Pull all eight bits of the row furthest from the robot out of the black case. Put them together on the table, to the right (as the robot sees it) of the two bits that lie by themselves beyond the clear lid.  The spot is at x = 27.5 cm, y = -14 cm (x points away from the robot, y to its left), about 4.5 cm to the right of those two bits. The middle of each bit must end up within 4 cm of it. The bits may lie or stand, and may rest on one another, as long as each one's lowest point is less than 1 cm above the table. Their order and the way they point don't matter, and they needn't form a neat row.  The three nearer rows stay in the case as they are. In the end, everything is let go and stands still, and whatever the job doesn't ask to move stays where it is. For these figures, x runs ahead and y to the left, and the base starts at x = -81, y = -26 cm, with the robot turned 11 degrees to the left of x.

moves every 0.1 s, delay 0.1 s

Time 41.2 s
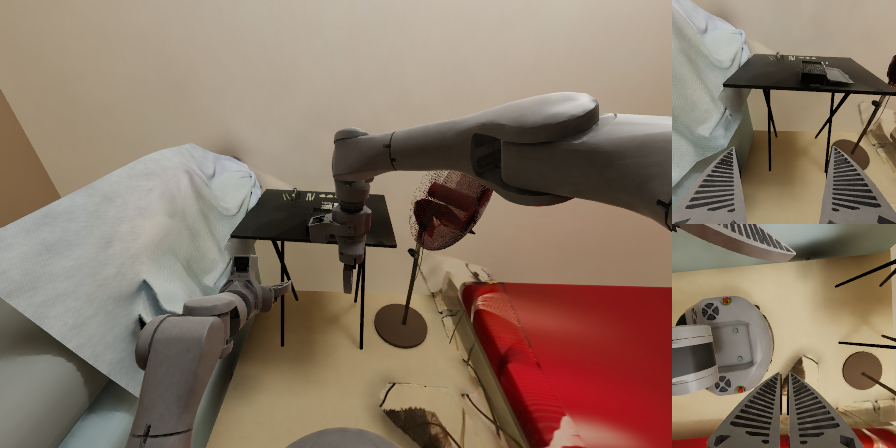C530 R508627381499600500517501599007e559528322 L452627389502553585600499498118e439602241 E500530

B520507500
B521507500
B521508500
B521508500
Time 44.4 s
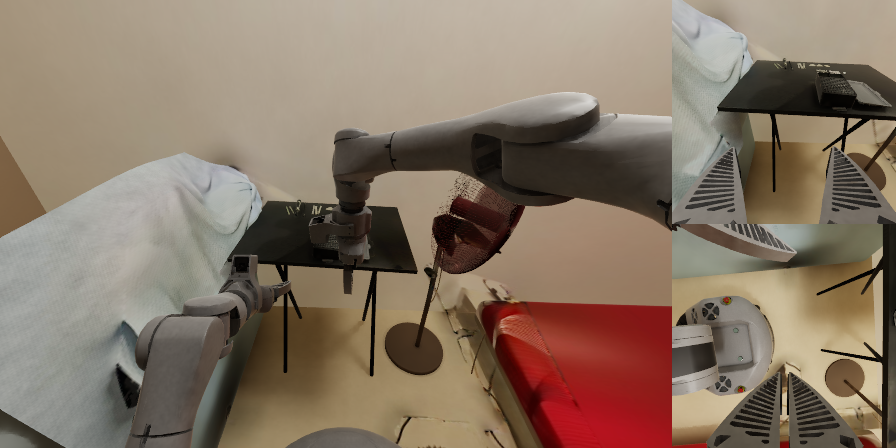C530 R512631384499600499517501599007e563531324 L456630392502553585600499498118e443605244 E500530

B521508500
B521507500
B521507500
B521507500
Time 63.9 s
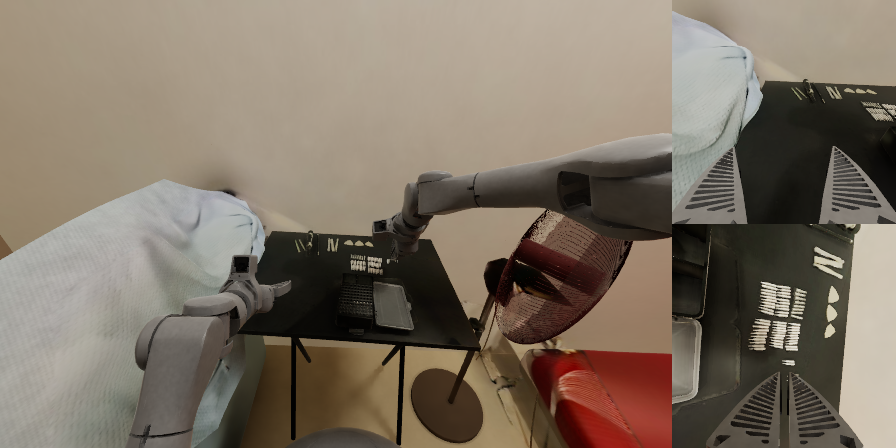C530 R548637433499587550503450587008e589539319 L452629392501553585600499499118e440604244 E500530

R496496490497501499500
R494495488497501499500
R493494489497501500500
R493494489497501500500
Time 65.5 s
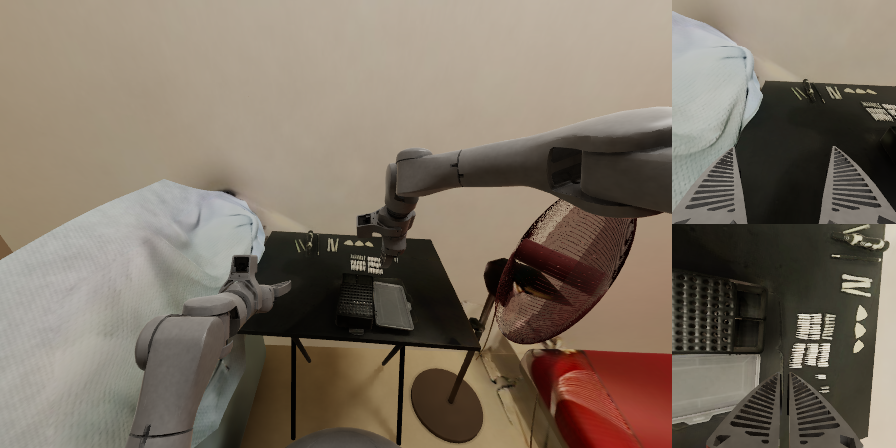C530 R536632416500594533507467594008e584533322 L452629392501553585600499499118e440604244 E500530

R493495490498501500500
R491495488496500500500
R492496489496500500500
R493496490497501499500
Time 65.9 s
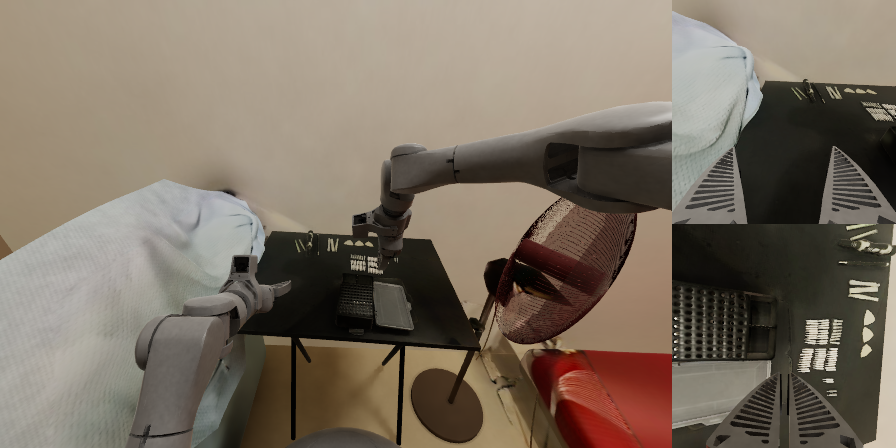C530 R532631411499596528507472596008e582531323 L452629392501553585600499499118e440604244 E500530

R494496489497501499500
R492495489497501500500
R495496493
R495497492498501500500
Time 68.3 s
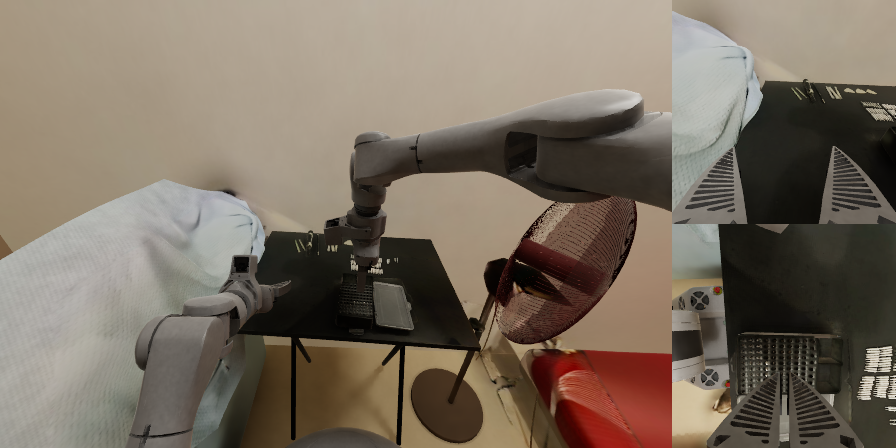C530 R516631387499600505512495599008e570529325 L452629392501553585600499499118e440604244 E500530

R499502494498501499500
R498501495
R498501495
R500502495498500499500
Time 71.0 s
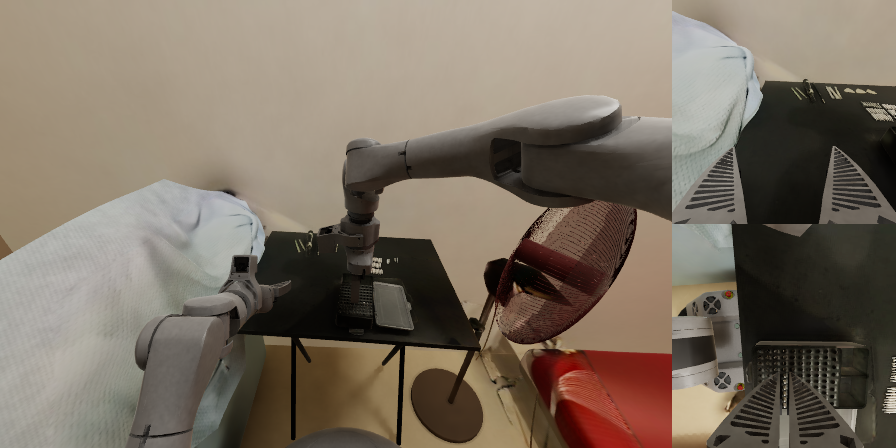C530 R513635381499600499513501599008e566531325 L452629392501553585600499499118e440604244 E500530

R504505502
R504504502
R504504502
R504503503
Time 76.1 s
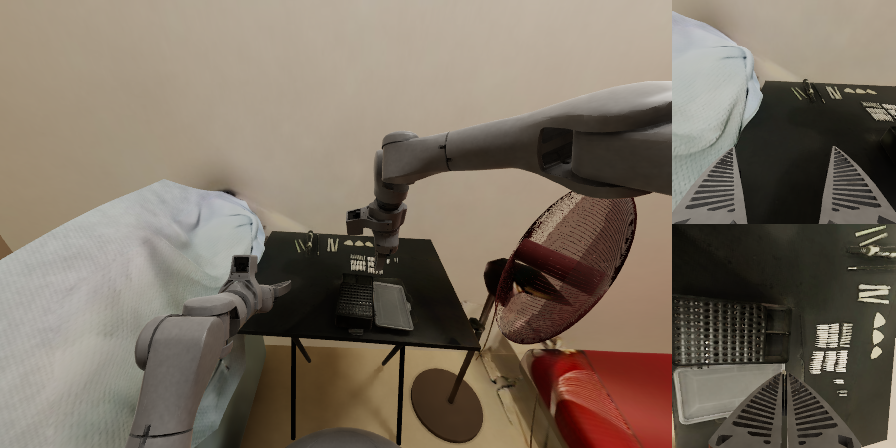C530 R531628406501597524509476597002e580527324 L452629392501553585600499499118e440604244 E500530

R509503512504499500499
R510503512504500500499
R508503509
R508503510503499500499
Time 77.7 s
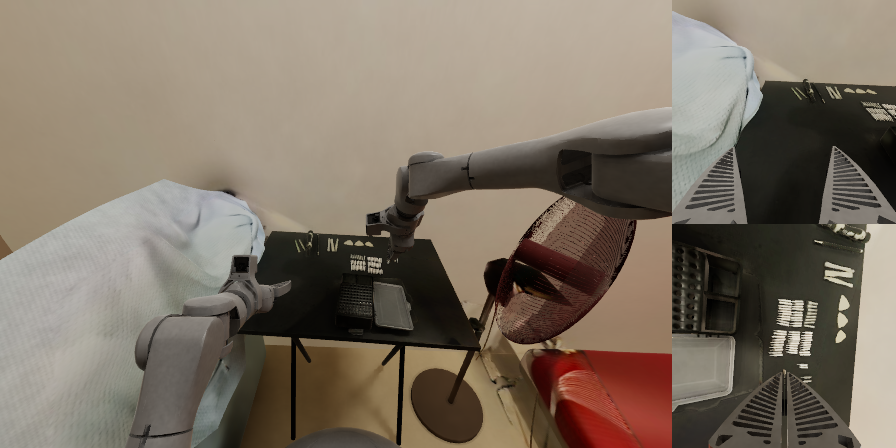C530 R544632425500591541505459591002e587533321 L452629392501553585600499499118e440604244 E500530

R510504511503500500499
R510504512504499500499
R508504510503499500499
R509505509503500500499
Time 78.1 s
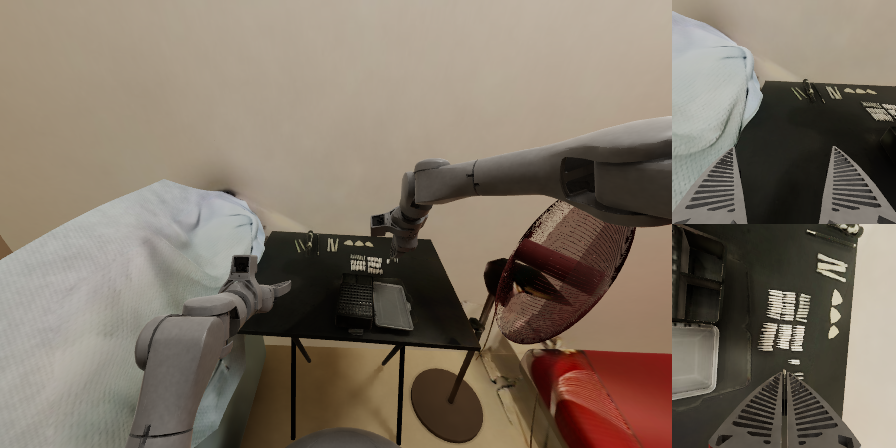C530 R547634429500589546504454589002e589535320 L452629392501553585600499499118e440604244 E500530

R509505511503500500499
R509506511503500500499
R509506511503500500499
R509507510503499500499
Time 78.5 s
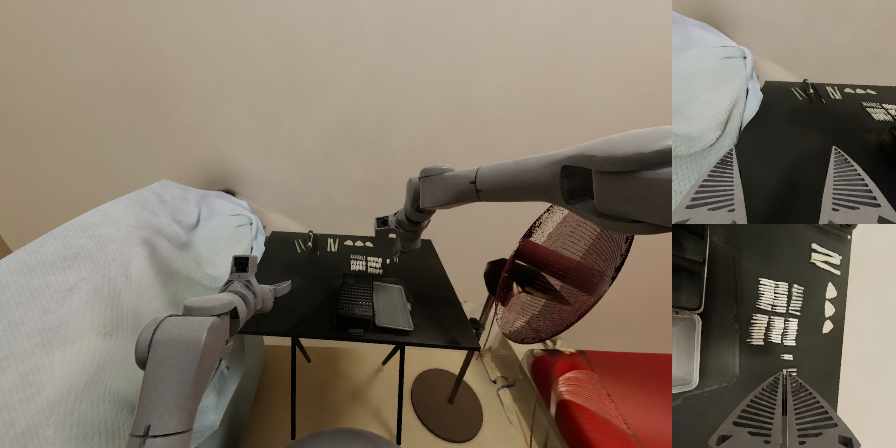C530 R551636434500587550504450587002e589538319 L452629392501553585600499499118e440604244 E500530

R509506511504499500499
R509506510503500500499
R508506509503500500499
R504503506e500509498
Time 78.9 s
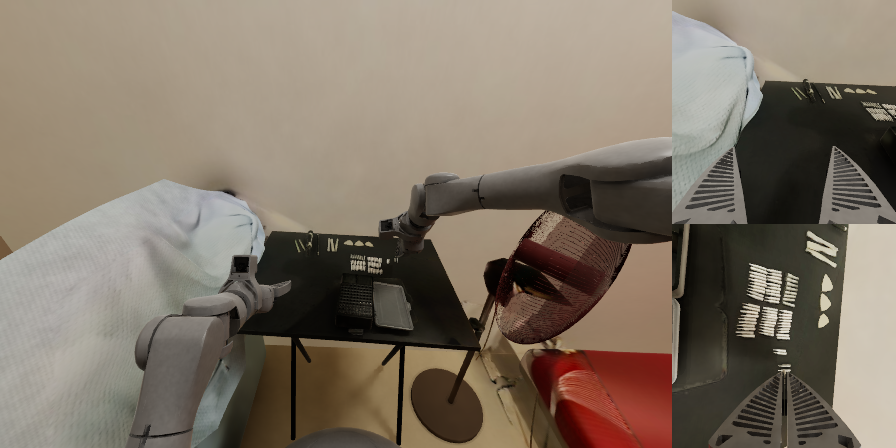C530 R554638438500584554503446584002e590541319 L452629392501553585600499499118e440604244 E500530

R503504504
R504505504501500500499
R504505505
R501504506502499500499
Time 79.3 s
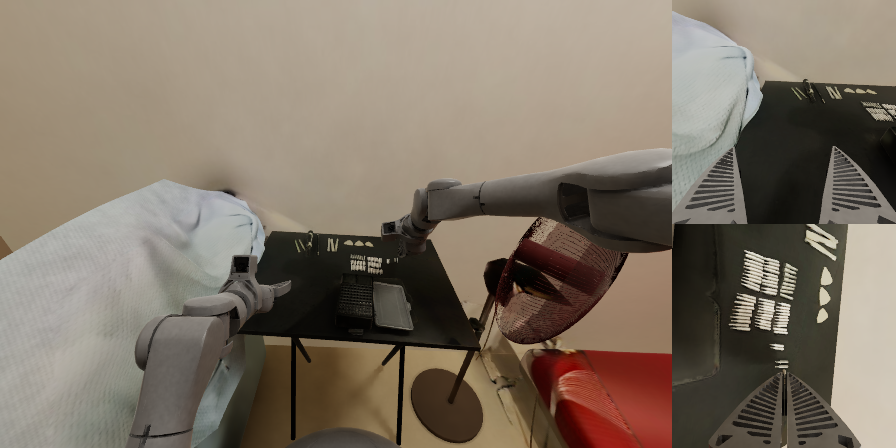C530 R556639440500584555502445584002e589543318 L452629392501553585600499499118e440604244 E500530

R502503506
R501503505
R501502505502500501499
R500502504
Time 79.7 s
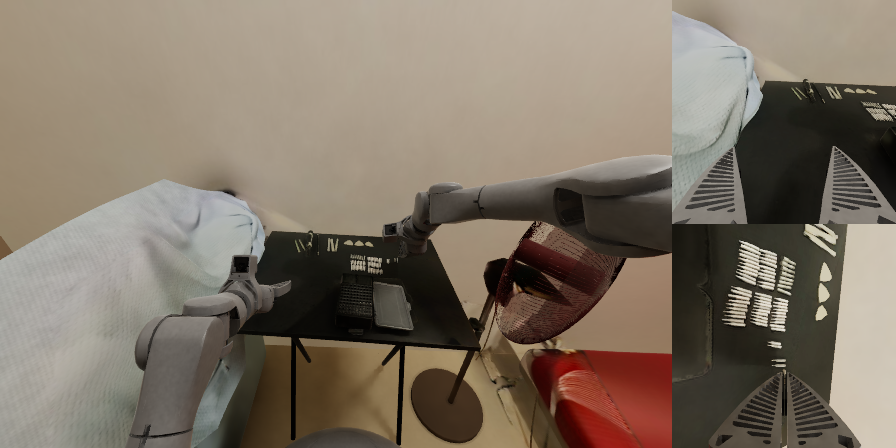C530 R557641442500582557502443582002e589545318 L452629392501553585600499499118e440604244 E500530

R501502503
R500500504
R499501503501500500499
R498502503
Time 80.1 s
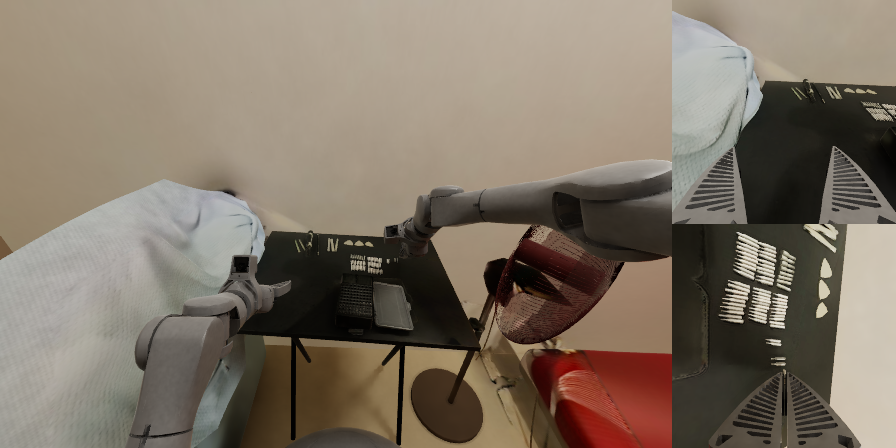C530 R558642443500582557502443582002e588546318 L452629392501553585600499499118e440604244 E500530

R499502504502500500499
R499502504
R499502503
R499502504
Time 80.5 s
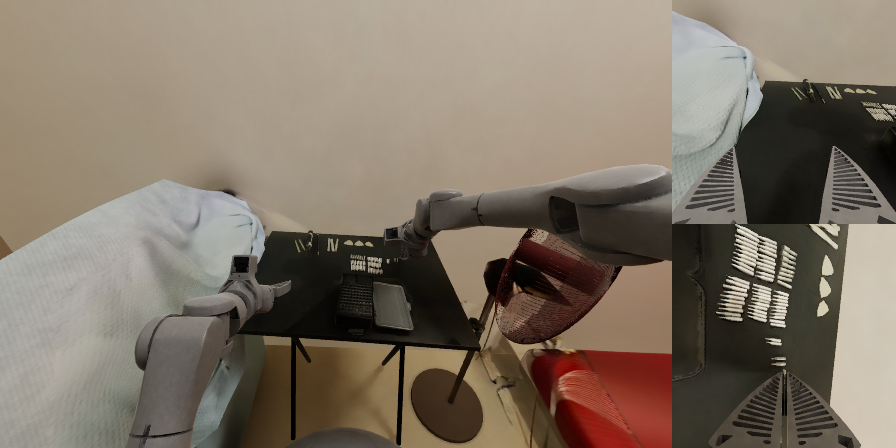C530 R559644444501581558502442581002e588547318 L452629392501553585600499499118e440604244 E500530

R498500503
R498500502501499501499
R498501503
R499501502
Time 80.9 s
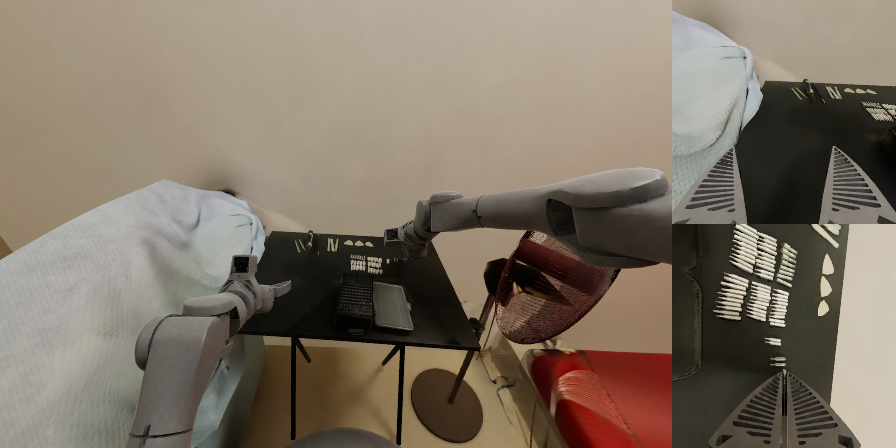C530 R559645444500581559501441581002e587548317 L452629392501553585600499499118e440604244 E500530

R499499502
R497497501501500501514
R497497501501500501507
R499498501500500500505
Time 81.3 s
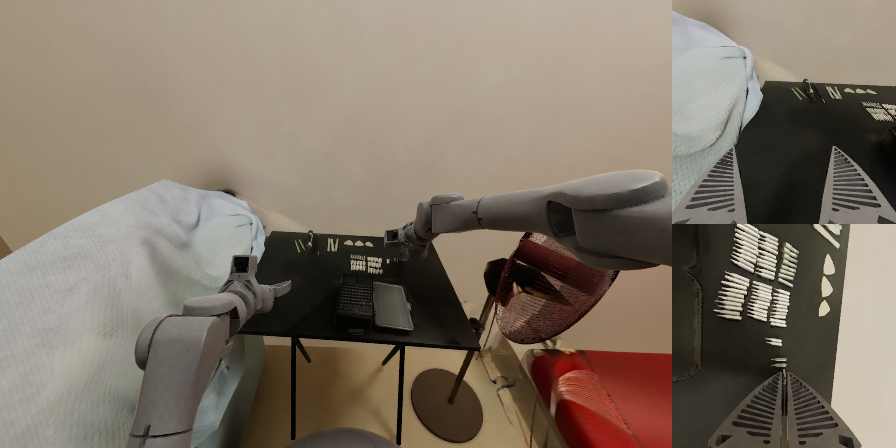C530 R559645444499581559501441581006e587549317 L452629392501553585600499499118e440604244 E500530

R501497502
R500497502
R499498502
R499498501
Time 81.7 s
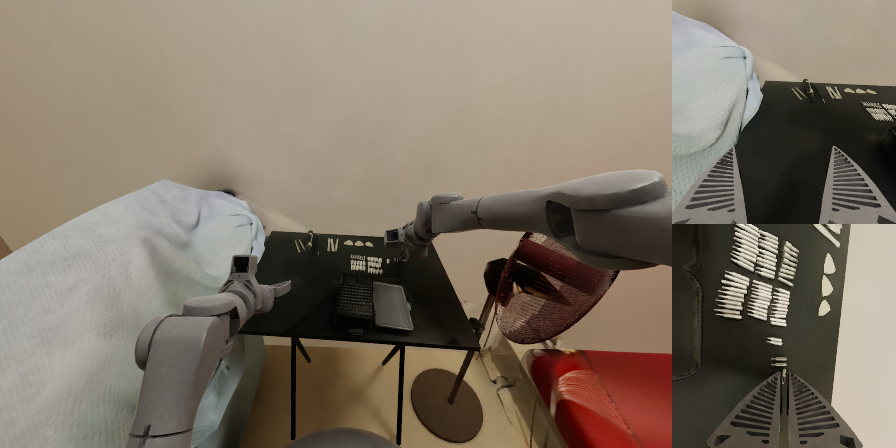C530 R559645444500581559501441581007e587549317 L452629392501553585600499499118e440604244 E500530

R498498501
R498498501
R499498501
R498498501
R498498501
R498498501
R499498501
R499498501
R499498501
R499498501
R499498501
R498490493499501501500
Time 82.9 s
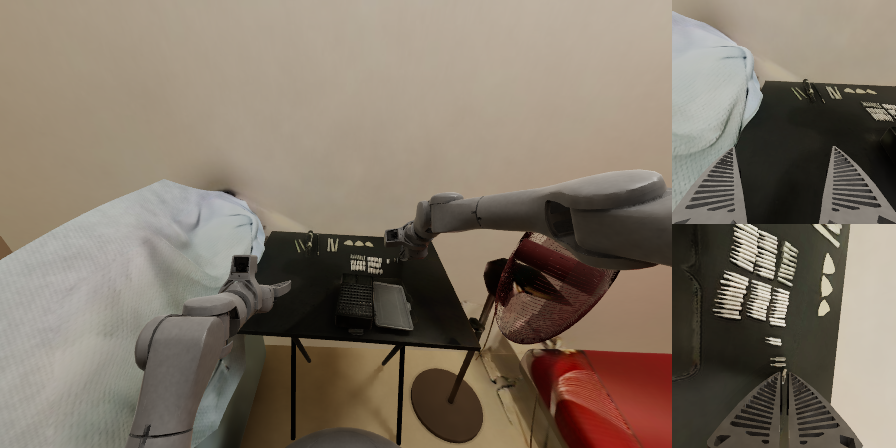C530 R559645445500581559501441581007e587548317 L452629392501553585600499499118e440604244 E500530

R497483486497501501500
R498483486497501501500
R497488488497501500500
R496493487497502500500
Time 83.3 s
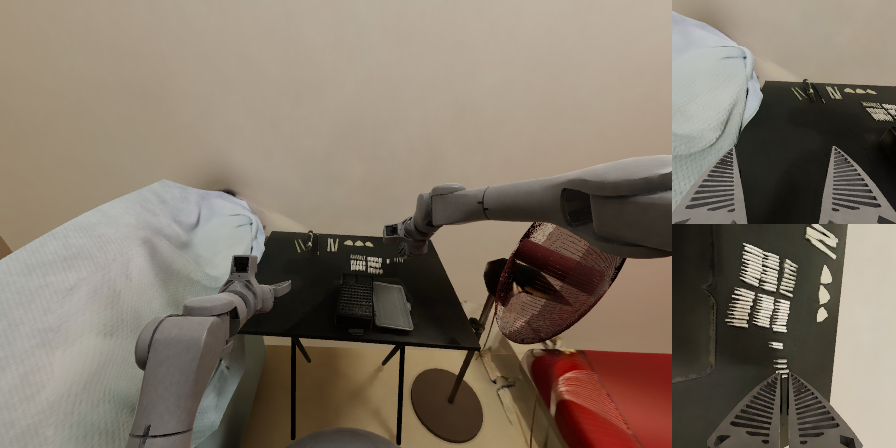C530 R556640440499583556502444583007e591543318 L452629392501553585600499499118e440604244 E500530

R496494487496502500500
R496494487496502500500
R495494488497501500500
R494495487497501500500
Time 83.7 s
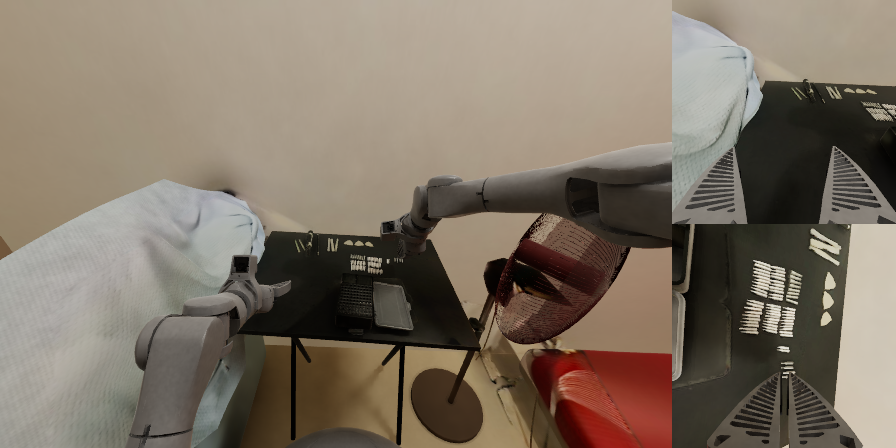C530 R553637435499586552503448586007e591540318 L452629392501553585600499499118e440604244 E500530

R499496491497501500500
R498497491497501500500
R496497489497502500500
R493497486496502500500
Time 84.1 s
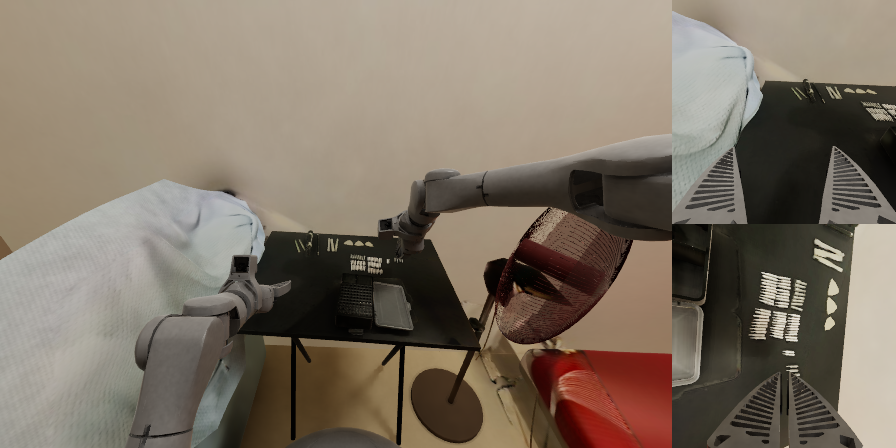C530 R552636432500587549503451587007e591538318 L452629392501553585600499499118e440604244 E500530

R492496487496501500500
R491495488496501500500
R491495487496501500500
R491495487496501500500
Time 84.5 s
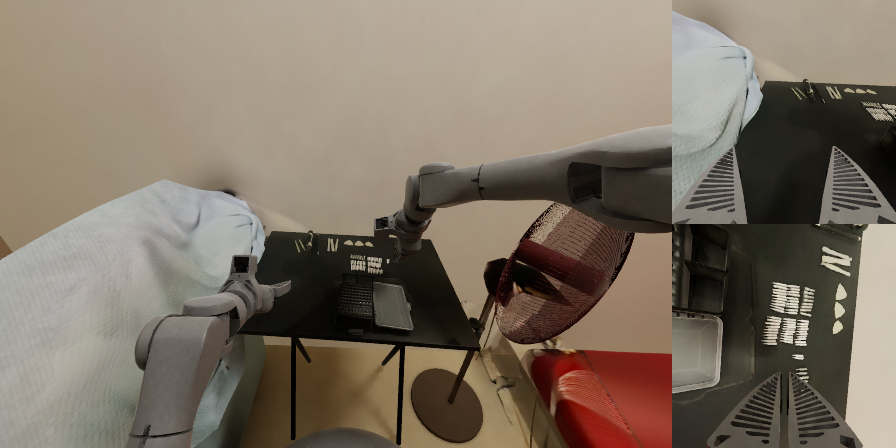C530 R549635427500590544504456590007e590536319 L452629392501553585600499499118e440604244 E500530

R494497491
R494497491498501501500e499500500
R492497488497501501500
R494498487496501500500
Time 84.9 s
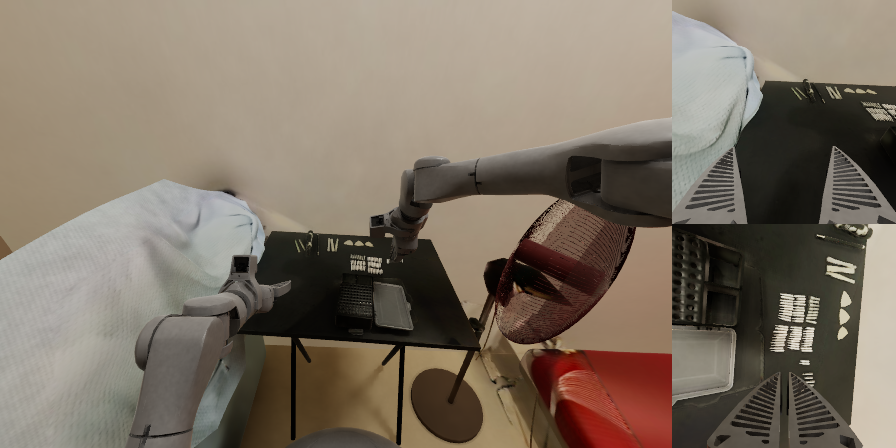C530 R545633423500591541505459591007e589535320 L452629392501553585600499499118e440604244 E500530

R493498487496501500500
R490496488496501500500
R490496487496501500500
R490495488497501501500
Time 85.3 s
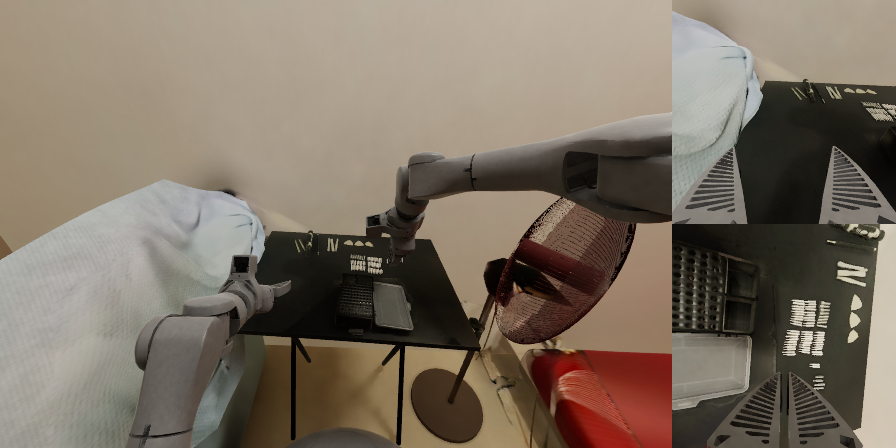C530 R543633418501593536506464593007e588534321 L452629392501553585600499499118e440604244 E500530

R493496491498501501500
R494497490497501500500
R493497488496502500500
R491497487496502500500
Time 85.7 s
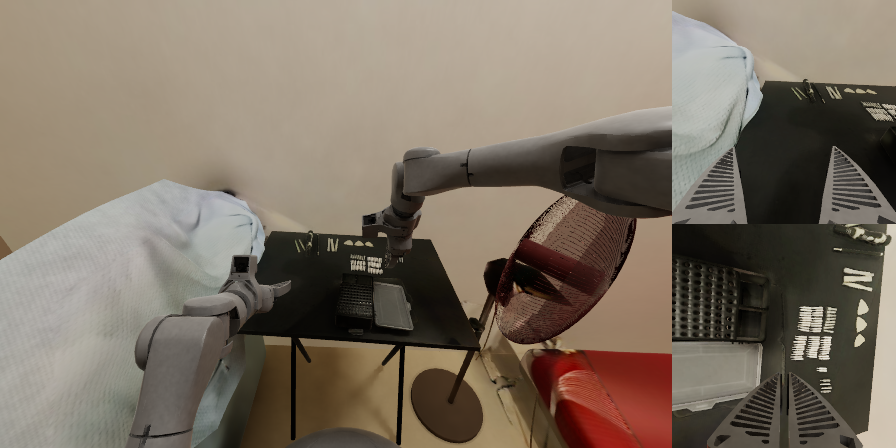C530 R539632414501595531507469595007e587532321 L452629392501553585600499499118e440604244 E500530

R491497487496501500500
R491497487496501501500
R491497488497501501500
R491497487497501500500
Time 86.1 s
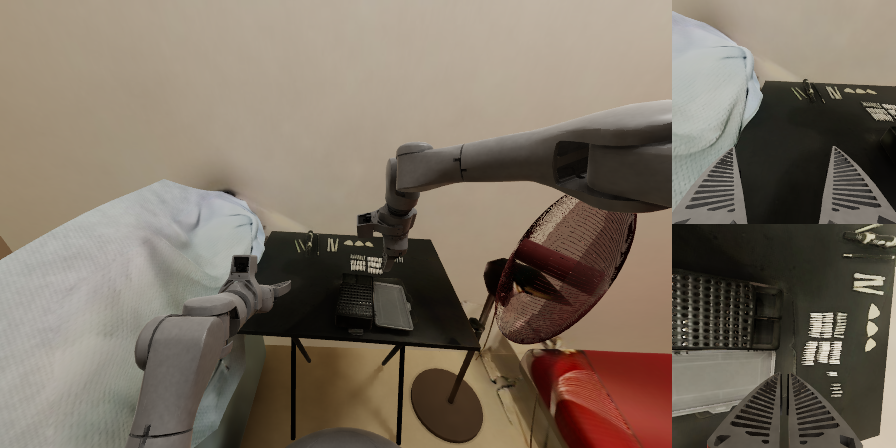C530 R536631409500596527507473596007e585531322 L452629392501553585600499499118e440604244 E500530

R493498490497501500500
R492498490497501500500
R492498488496501501500
R491498486496501501500
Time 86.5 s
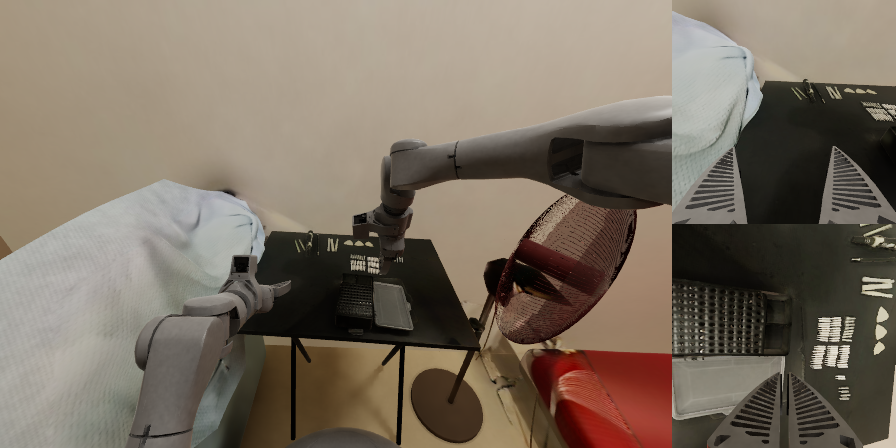C530 R534631405501597523508477597007e583530323 L452629392501553585600499499118e440604244 E500530

R491498487496502500500
R490499486496502500500
R490499487496501500500e495503501
R491499486496501500500
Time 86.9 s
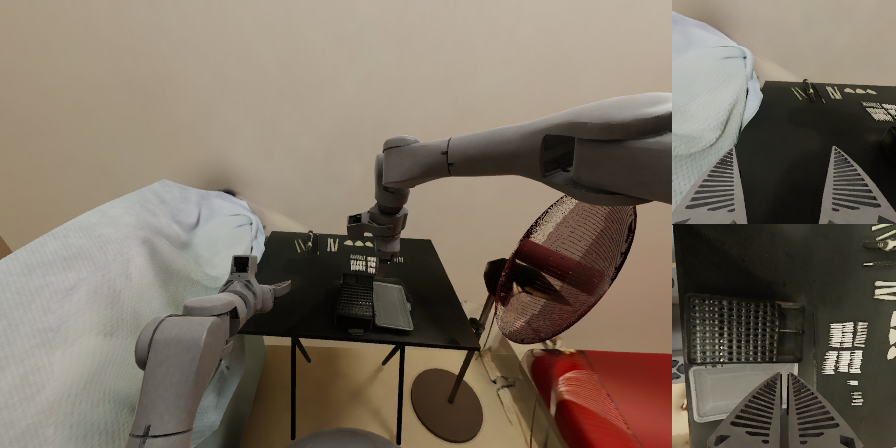C530 R529630400500598517509483598007e580530323 L452629392501553585600499499118e440604244 E500530

R496502489
R495502489497501500500
R492502486496501501500
R491502485496501501500
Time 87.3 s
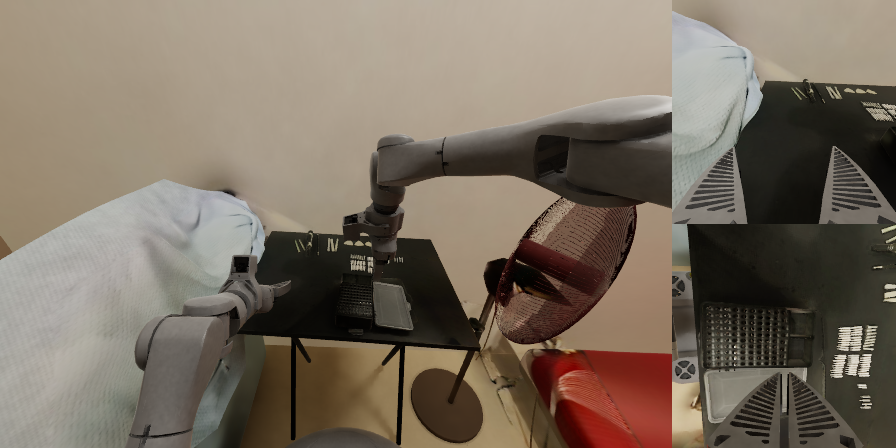C530 R527630396500599514510486599007e578530324 L452629392501553585600499499118e440604244 E500530

R492502485496501500500
R491502484496501500500
R491501486496501500500
R492501487496501501500
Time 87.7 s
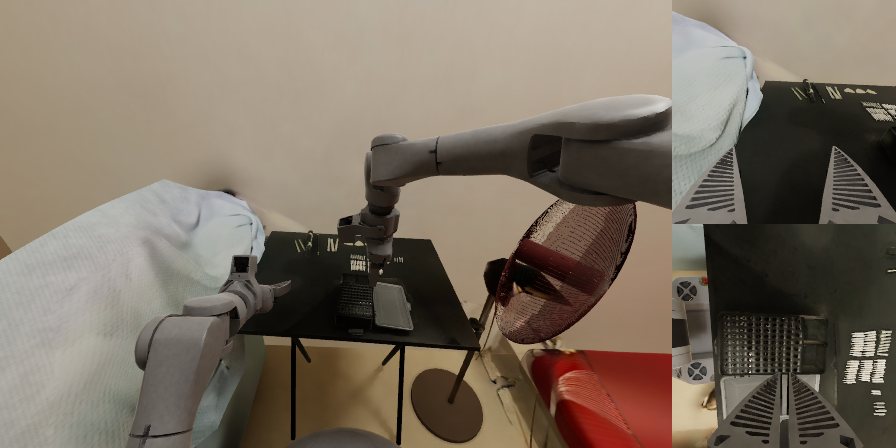C530 R524630391500600509511491599007e577530324 L452629392501553585600499499118e440604244 E500530

R493501488497501501500
R496501492
R496502491498501500500
R496503490497501500500
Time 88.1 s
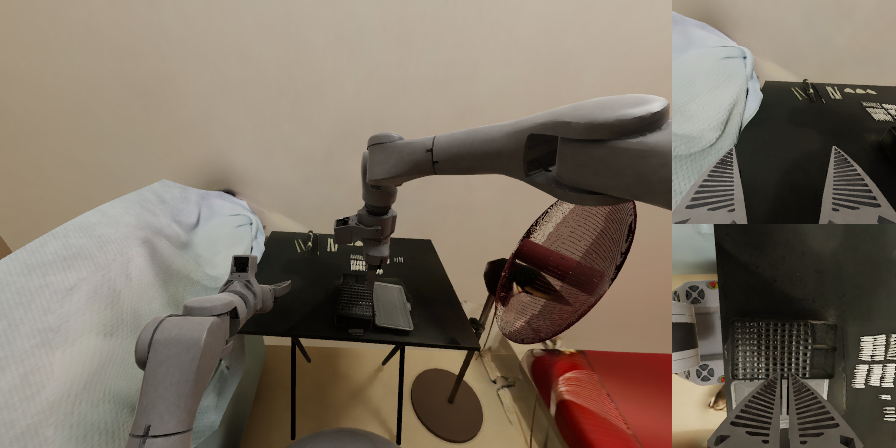C530 R522630389500600507511493599007e576530324 L452629392501553585600499499118e440604244 E500530

R495503490497501500500
R496503491
R496503491497501500500
R496503492
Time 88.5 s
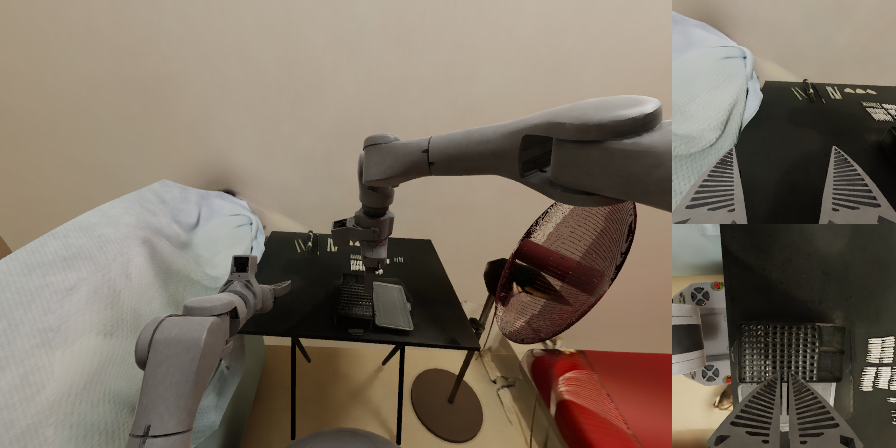C530 R521631386500600504512496599007e574530324 L452629392501553585600499499118e440604244 E500530

R496503493
R497503492498501500500e497496501
R497503492e496495501
R498501497499500500500
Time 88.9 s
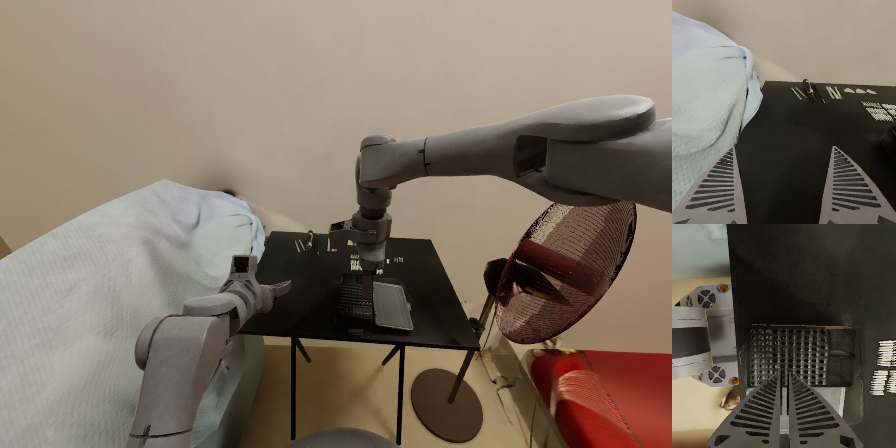C530 R519632384500600502513498599007e573530325 L452629392501553585600499499118e440604244 E500530

R498501496
R498502495
R498503494498501500500
R498503494
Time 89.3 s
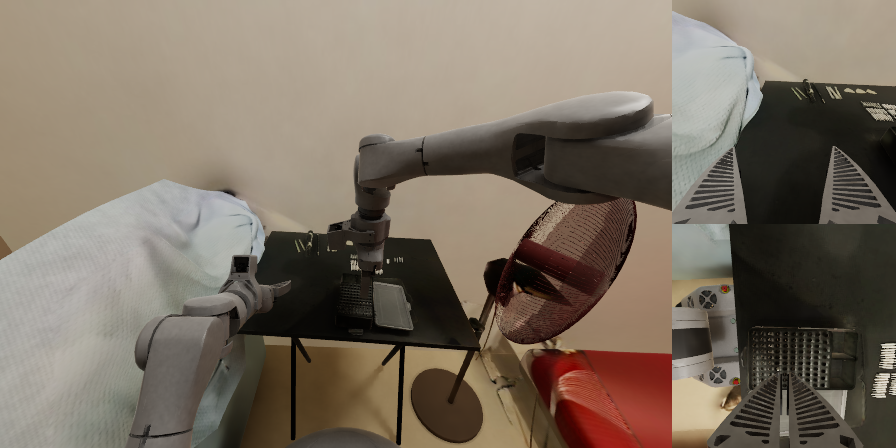C530 R518632383499600501512499599007e572530325 L452629392501553585600499499118e440604244 E500530

R498504493
R499504493498500500500
R499503495
R500502496
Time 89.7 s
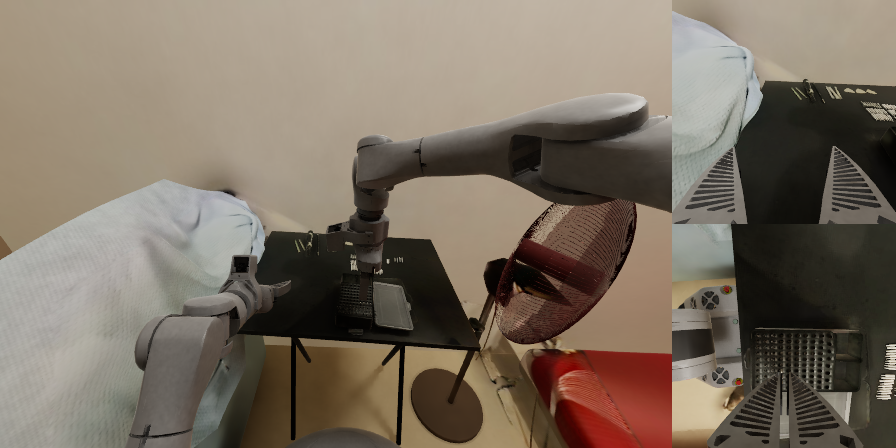C530 R518633382499600500513500599007e572530325 L452629392501553585600499499118e440604244 E500530

R501503497
R501503497
R501503497
R501502497
R501502497
R501502498
R501504497
R500505497499501499500
R500506497
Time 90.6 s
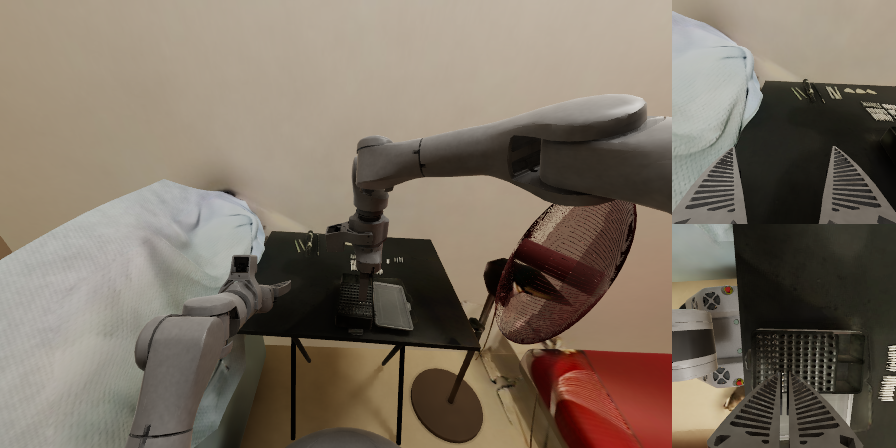C530 R517633381499600499513501599007e571530325 L452629392501553585600499499118e440604244 E500530

R501506497
R502507498
R502506499
R502506500
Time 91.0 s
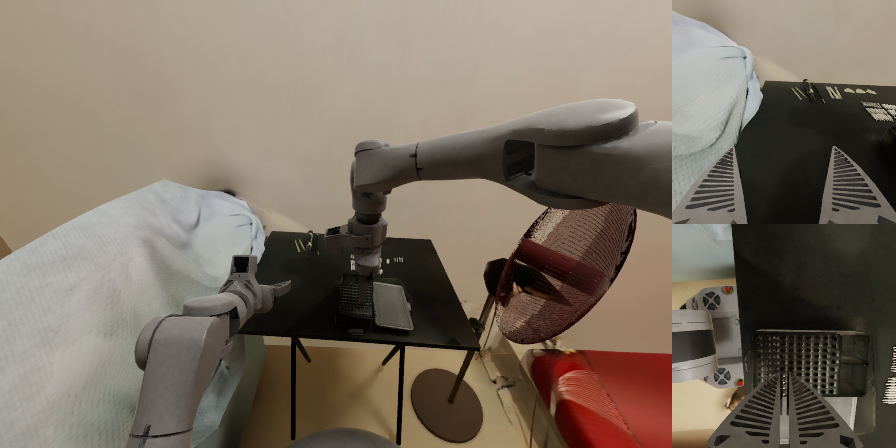C530 R517635381499600499513502599007e570531325 L452629392501553585600499499118e440604244 E500530

R502505500
R501504500
R501504500
R501503500
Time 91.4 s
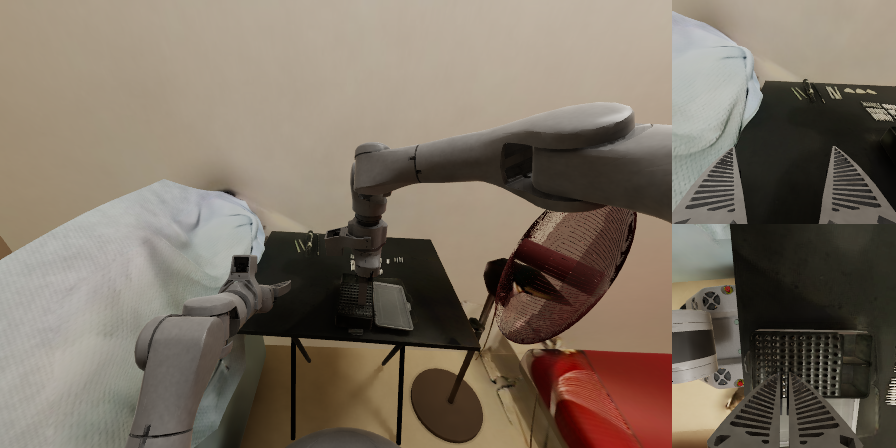C530 R517636381499600498514502599007e570532325 L452629392501553585600499499118e440604244 E500530

R502503500
R502502500
R502502500e500495500
R502501500e500495500
hold
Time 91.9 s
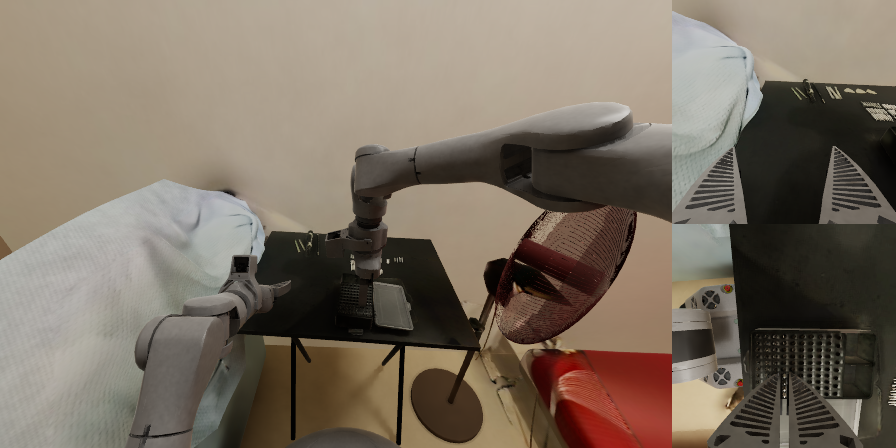C530 R518637381500600498514502599007e570532325 L452629392501553585600499499118e440604244 E500530

hold
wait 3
R500500499500500500494
R500500500500500500494
hold
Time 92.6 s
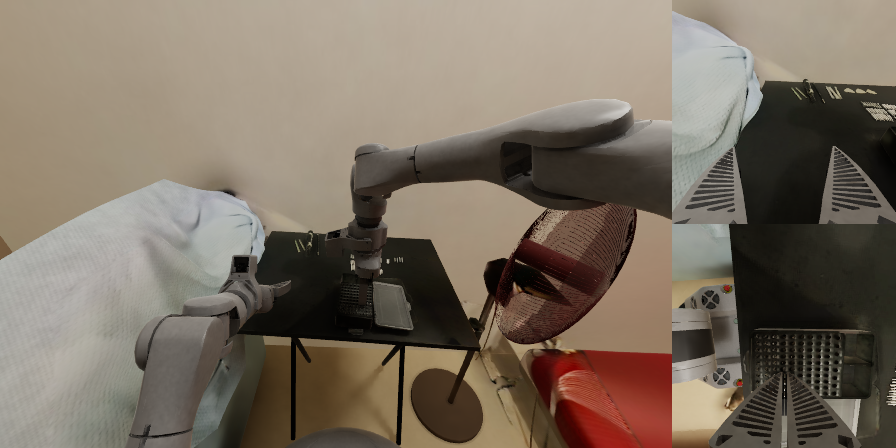C530 R518637381500600499513501599002e570531325 L452629392501553585600499499118e440604244 E500530

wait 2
R500496499
R500491499
R500485499
R501480500
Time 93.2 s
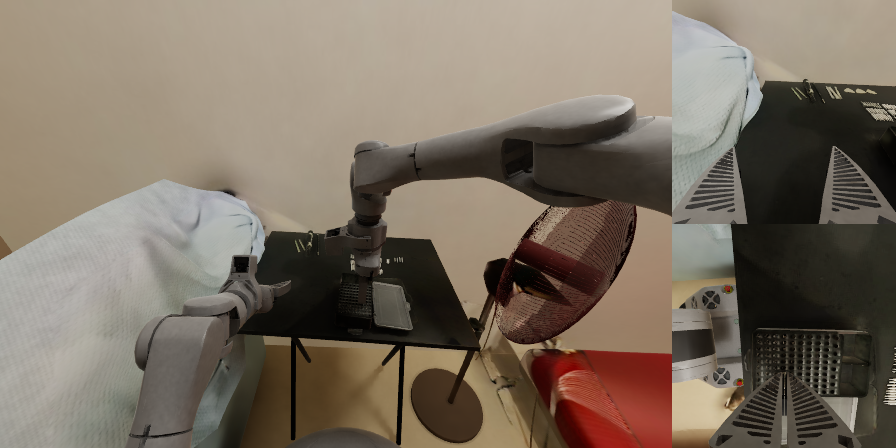C530 R517635381500600499513501599002e570530325 L452629392501553585600499499118e440604244 E500530

R504476505502501500499
R507475510504500500499
R509484514504500500499
R509493515504500500499
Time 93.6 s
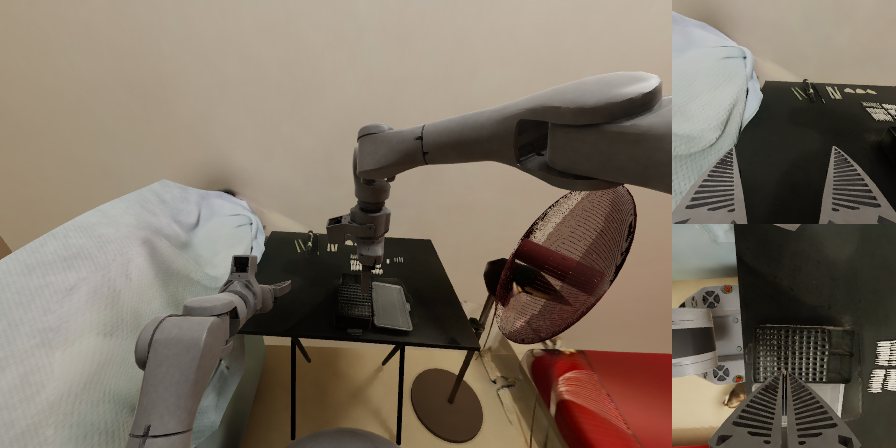C530 R519627383500600501513499599002e572525325 L452629392501553585600499499118e440604244 E500530

R509498515505500500499
R510500515505499500499
R510500515505499500499
R509500515505499500499
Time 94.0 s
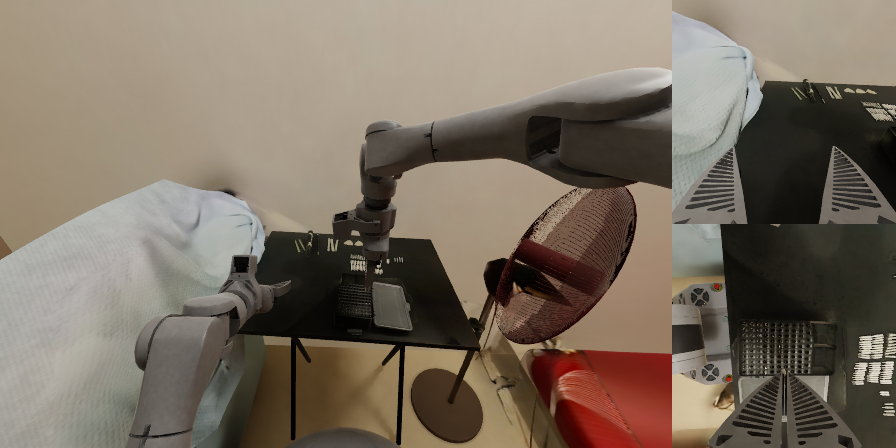C530 R522626388500600507512493599002e575524325 L452629392501553585600499499118e440604244 E500530

R510500514505499499499
R508501511504500499499
R508502511504500500499
R510503512504499500499
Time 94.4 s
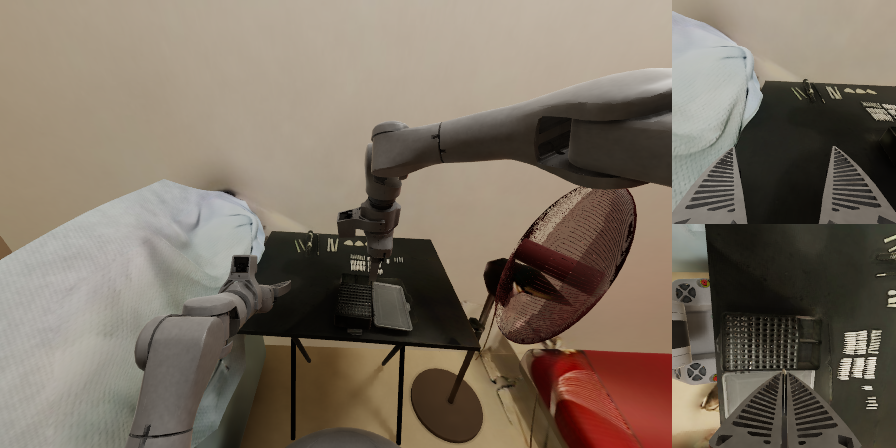C530 R526626394500599513511487598002e578525324 L452629392501553585600499499118e440604244 E500530

R510504513504499500499
R510504513504499499499
R510505512504499499499
R510504513504499500499
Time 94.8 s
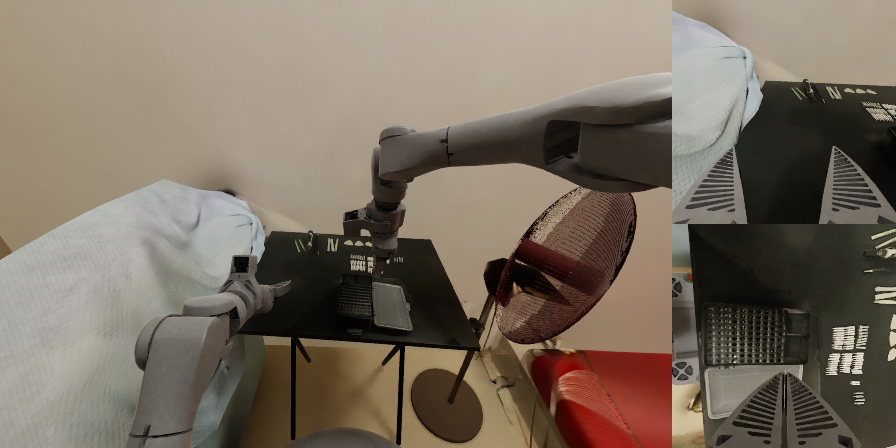C530 R529627399500598519510481598002e581526323 L452629392501553585600499499118e440604244 E500530

R511505513504499500499
R510504511504500499499
R509505510504500499499
R510505511504499499499
